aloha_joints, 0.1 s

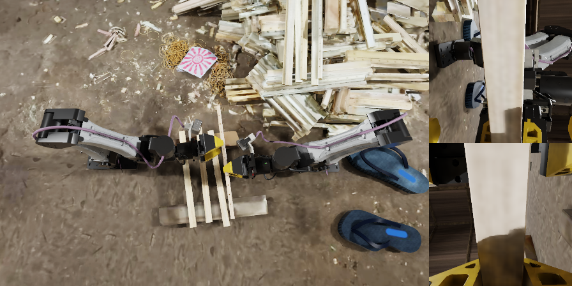R joints 104 64 21 38 7 91, -68 -44 214, -12 99 -9, 1 -9 -100, 23. L joints -94 81 30 47 -13 -90, 5 -16 213, 15 -99 -7, 1 -7 100, 92. Camera -221 -3 1031, 28 0 -96, 1 -100 0
[-1.647, 1.413, 0.521, 0.827, -0.223, -1.579, 0.98, 1.814, 1.124, 0.363, 0.671, 0.117, 1.580, 0.25]

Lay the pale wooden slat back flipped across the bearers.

[-1.643, 1.455, 0.556, 0.867, -0.219, -1.581, 0.98, 1.813, 1.141, 0.364, 0.758, 0.099, 1.568, 0.13]
